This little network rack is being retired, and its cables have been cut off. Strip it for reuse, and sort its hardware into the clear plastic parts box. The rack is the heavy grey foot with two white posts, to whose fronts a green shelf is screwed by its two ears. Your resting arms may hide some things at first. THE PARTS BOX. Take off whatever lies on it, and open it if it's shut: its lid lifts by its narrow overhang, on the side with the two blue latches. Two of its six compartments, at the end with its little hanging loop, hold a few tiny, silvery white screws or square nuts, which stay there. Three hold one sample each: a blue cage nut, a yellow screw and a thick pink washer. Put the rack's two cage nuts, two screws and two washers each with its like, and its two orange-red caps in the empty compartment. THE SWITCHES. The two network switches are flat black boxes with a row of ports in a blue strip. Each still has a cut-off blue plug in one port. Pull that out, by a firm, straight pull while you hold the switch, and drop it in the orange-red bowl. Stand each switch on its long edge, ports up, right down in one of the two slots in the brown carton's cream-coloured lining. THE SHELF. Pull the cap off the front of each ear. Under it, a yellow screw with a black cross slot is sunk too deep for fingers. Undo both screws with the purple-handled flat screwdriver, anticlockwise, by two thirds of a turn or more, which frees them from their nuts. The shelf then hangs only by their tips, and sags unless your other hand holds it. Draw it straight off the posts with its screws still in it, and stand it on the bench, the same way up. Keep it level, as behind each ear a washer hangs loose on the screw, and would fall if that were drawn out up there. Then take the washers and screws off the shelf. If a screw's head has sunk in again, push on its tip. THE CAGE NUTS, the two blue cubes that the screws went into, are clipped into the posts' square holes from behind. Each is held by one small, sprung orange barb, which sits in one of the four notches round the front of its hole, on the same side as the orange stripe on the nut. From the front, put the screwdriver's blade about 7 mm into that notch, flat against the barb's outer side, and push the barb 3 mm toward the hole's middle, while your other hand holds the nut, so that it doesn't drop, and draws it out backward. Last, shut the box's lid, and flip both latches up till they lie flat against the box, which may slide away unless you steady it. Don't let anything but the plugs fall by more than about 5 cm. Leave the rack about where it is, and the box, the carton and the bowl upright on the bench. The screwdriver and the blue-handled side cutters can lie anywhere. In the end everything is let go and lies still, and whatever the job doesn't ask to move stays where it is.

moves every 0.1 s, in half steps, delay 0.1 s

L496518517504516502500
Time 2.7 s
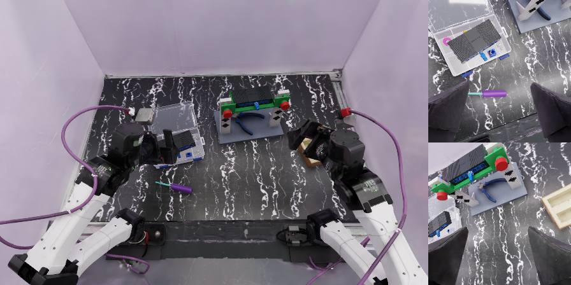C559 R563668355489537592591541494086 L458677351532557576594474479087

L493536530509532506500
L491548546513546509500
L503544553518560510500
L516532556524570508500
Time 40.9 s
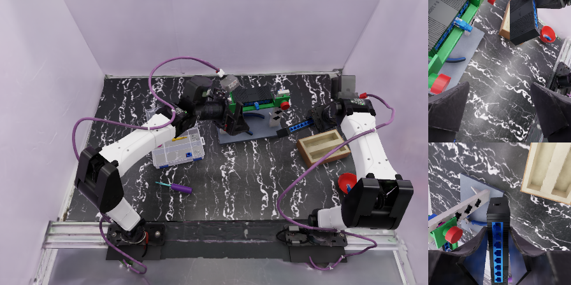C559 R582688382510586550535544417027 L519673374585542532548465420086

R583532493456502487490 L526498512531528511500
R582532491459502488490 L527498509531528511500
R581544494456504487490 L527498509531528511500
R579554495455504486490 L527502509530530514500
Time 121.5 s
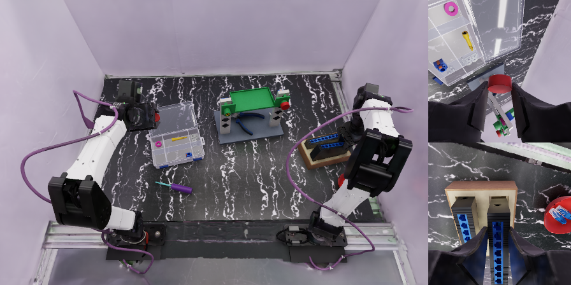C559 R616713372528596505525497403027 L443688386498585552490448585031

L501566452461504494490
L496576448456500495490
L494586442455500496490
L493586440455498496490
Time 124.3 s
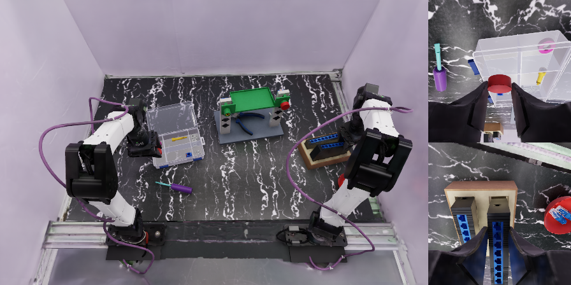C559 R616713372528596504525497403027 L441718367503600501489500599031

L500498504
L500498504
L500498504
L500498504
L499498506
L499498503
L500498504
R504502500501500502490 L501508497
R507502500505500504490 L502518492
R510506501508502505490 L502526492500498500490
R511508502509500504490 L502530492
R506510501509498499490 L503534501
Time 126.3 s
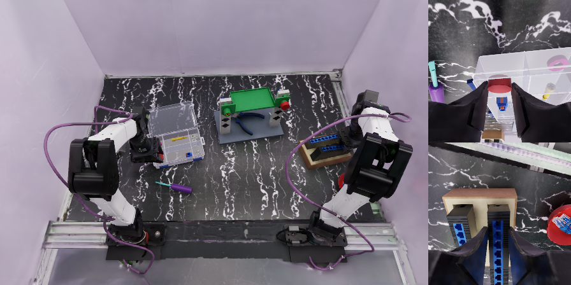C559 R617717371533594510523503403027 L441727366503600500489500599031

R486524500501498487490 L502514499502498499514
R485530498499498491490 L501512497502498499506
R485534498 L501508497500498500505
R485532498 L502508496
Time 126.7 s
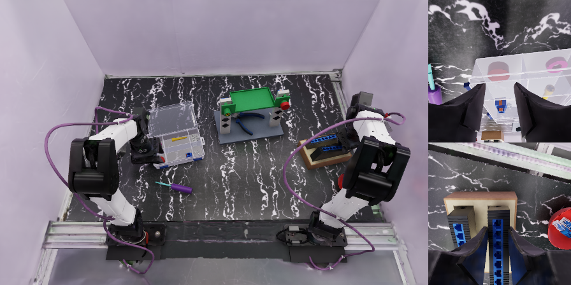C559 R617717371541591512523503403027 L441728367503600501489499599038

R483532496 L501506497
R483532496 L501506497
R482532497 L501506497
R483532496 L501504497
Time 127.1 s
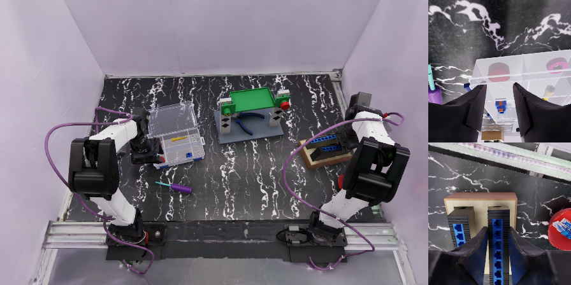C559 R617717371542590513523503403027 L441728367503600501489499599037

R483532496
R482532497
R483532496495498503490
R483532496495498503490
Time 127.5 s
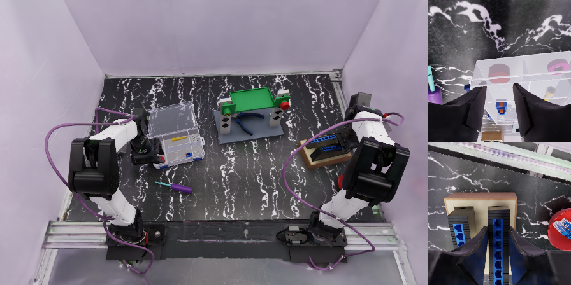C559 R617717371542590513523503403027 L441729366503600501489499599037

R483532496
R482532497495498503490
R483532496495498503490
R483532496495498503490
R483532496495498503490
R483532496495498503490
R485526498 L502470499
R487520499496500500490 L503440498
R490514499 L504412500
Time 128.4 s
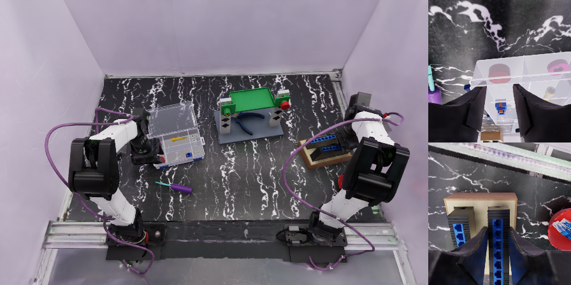C559 R617717371542590513524503403027 L441729366503600500488500599037

R490514499494500499490 L504414502
R494506502495500496490 L520408506516504499500
R497498502496500493490 L538410504526506500500
R498496504496500493490 L543420504526508500500
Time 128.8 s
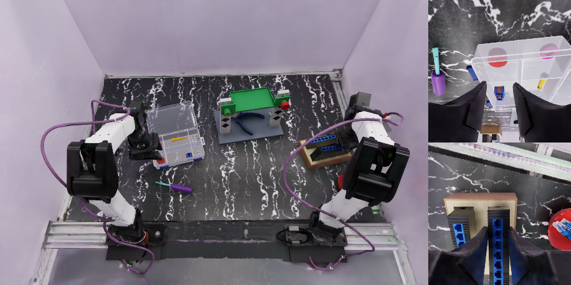C559 R617717371542590513523503403027 L442720367503600501488500599037

R499492503497500492490 L555420515538508500500
R499488503498500489490 L561424525545508500500
R499488503498500489490 L550438527540506500500
R499484503500500488490 L555438531547506499500
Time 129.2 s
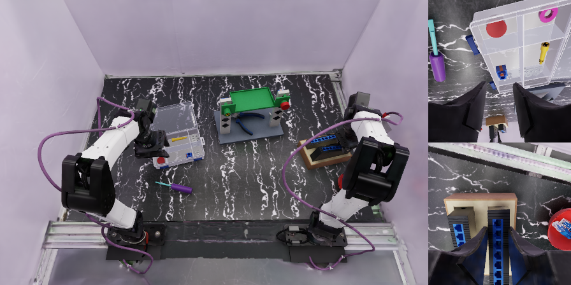C559 R617717371544589512523502403027 L451711366505599514494487599037

R499482503499500487490 L556442533549504500500
R499482503500500488490 L544454529540504500500
R499478503501500487490 L556442533547506499500
R499476503503500486490 L557434542553504497500
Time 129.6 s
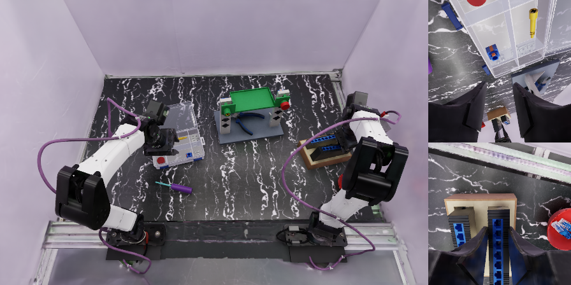C559 R617716371546588512524500403027 L460706367506595529499471596037

R499476503503500486490 L547442537547502499500
R501474502503500486490 L561436533553506497500
R502474503505500485490 L563434536556504498500
R504476502506500487490 L551442532548502498500
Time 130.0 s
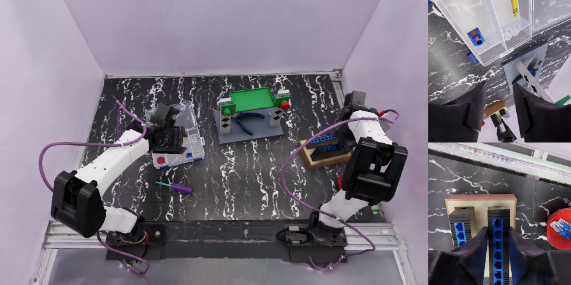C559 R617716371548587511524499403027 L468701370508589545504455589037

R504476502505500485490 L564440526553504495500
R504478502506500484490 L566438527557502492500
R505478504506500484490 L554444522551500494500
R504478502506500484490 L569438520554502492505
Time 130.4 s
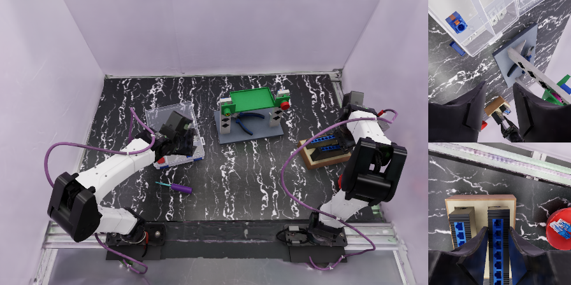C559 R617716371551586511524499403027 L478699369510580559510440580037

R504478502506500484490 L572434523560502490505
R504476502508500486490 L557440523553500490500
R504476502508500486490 L569440523550498490500
R504478502506500484490 L574434534549494488500
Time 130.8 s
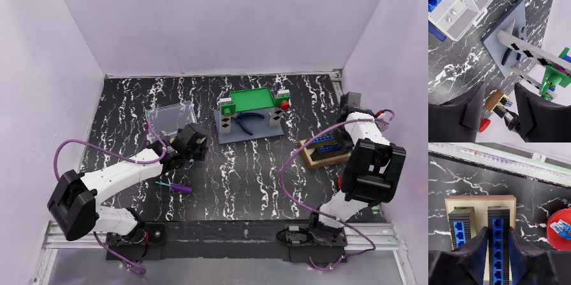C559 R617716371553584512524499403027 L489697368514568572514427567041

R502478503506500484490 L578442534547494489500
R502480503508500483490 L590448533543494489500
R502480503508500483490 L588442539541490486500
R502480503508500483490 L594436544541488483500
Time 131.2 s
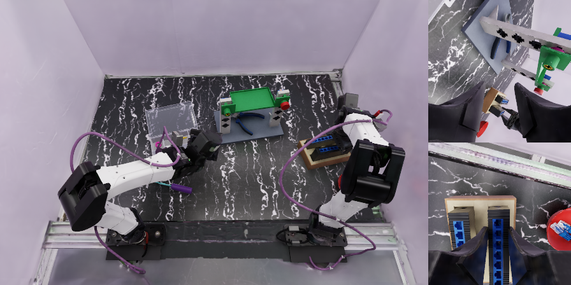C559 R616716371555582512524499403027 L500697370515557580515418556041

R502478503508502486490 L577426539536488482500
R504478502507502489490 L578420538537488479506
R505476504506502491490 L580420537538488481506
R505476504506500491490 L596424539539490480500
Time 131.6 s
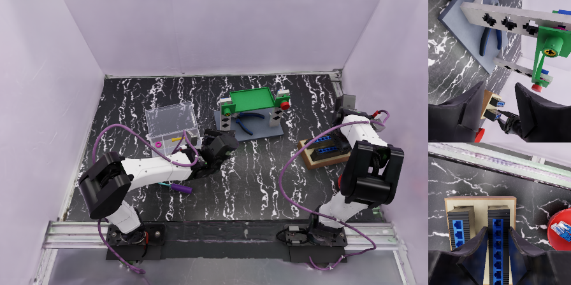C559 R616717371557581513524499403027 L511696373514548586513413547044

R505476504506500491490 L576434530533492484500
R504478502506500491490 L573434530533492484500
R502484503505500492490 L576428530535490485500
R503492505 L594422533540490484500
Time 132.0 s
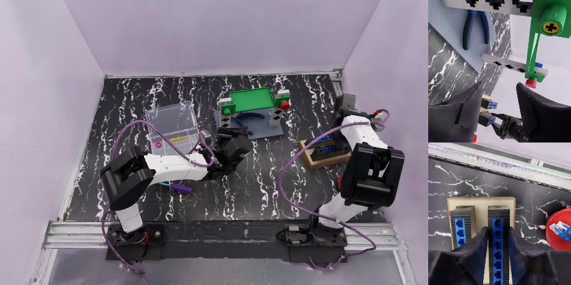C559 R616714371560579514524500403027 L522695376514539591510408538047

R503498505 L576434523532492487500
R503500505 L573438522530492488500
R503500505 L573432525532492487500
R503500505 L590426530536492486500
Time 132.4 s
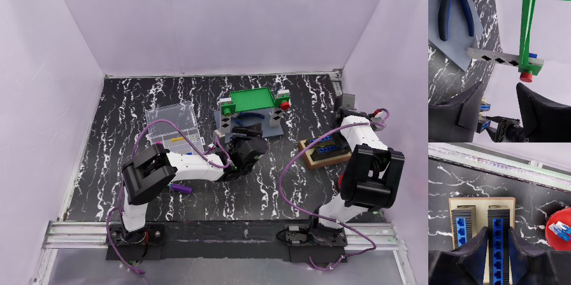C559 R616714371560578515524500403027 L534694380513529595507404528047

R503500505 L571438519530494488500
R503500505 L564442519527494490500
R503500505 L552438522526492488500
R503500505 L554430530526492488500
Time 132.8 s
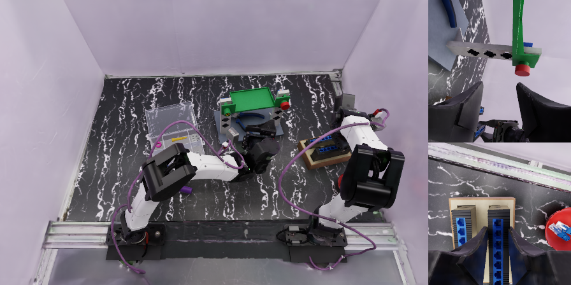C559 R616714371560578515524500403027 L545693383513519597506402518047

R503500505 L551440525524494489500
R502500503 L533450515519496493500
R502500503 L527450513516496492500
R502500503 L524448511515496490500
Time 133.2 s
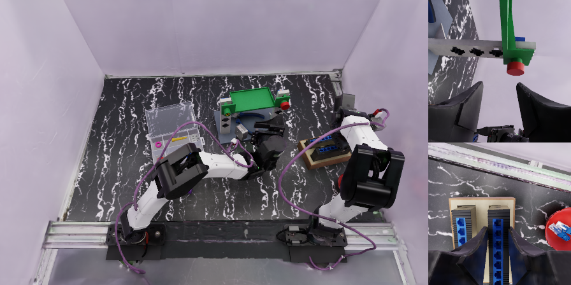C559 R616714371560578515524500403027 L552691387511511599504401511047

R502500503 L525446513515496490500
R502500503 L524450511514496491500
L518456510512496493500
L518458510512498493500
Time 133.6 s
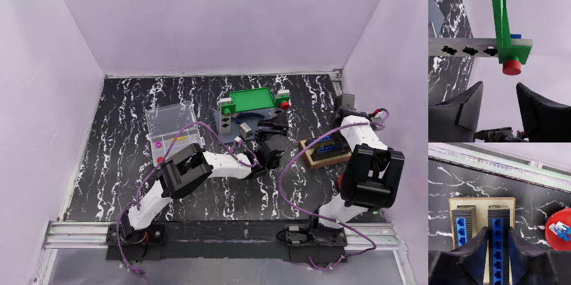C559 R616714371561578515524500403027 L555690388511507599502400507047

L518456510512498493500
L515458509512498493500
L513458509510498494500
L508458505509498492500
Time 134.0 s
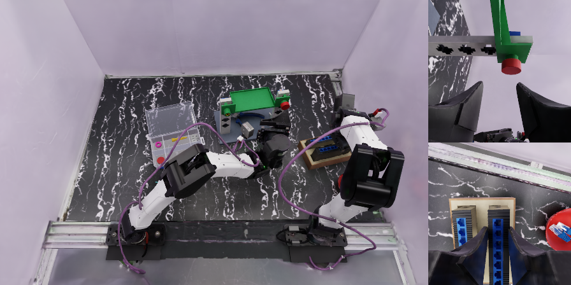C559 R616714371561578515524500403027 L557690389511505599502400505047

L505458504507498493500
L505458504507498493500
L505458504507498493500
L502462503507498493500
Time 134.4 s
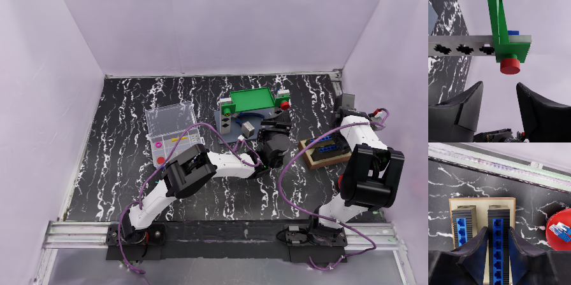C559 R616714371561578515524500403027 L557688390510504599502400504047

L501476502504498495500
L500492500
hold
hold
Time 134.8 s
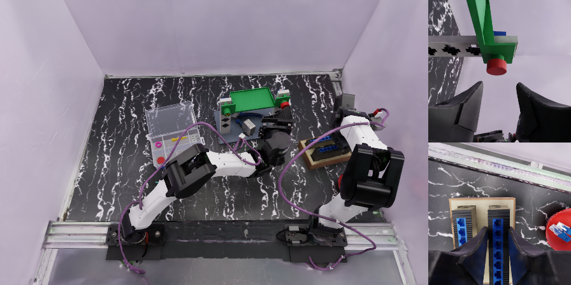C559 R616714371561578515524500403027 L557684390509501600499400501047

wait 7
R498506501 L505508508
R498512501501498494490 L510514515
R497518499501498494490 L509512522
R496524498500498493490 L505512527
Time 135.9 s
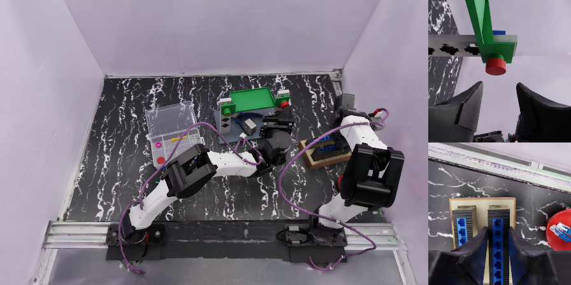C559 R617714371561577515524500403027 L559684391509501600498400501047

R496526498 L502508529
R497524495 L499500532
R497524495 L498500534
R497522495 L497502533
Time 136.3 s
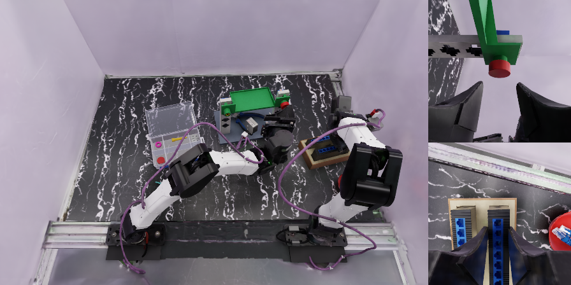C559 R617716372564576516525499403027 L560685393509501600499400501047

R496520493 L499504524
R496524493 L499506522
R496528493 L499504522
R493528493500500500490 L501502521
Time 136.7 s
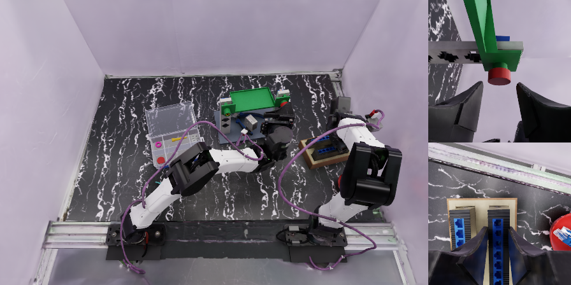C559 R617717372564575516525500403027 L560685396508501600499400501047

R493524493 L499504517
R493518493 L499504513
R493516493 L498504511
R492516491 L498502511
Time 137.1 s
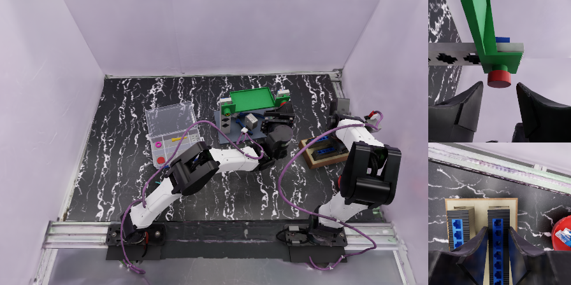C559 R617718372564575517525500403027 L560685397508501600499400501047

R492514491 L499502510
R492512491 L496502509
R492512491 L497502507
R492512491496500505490
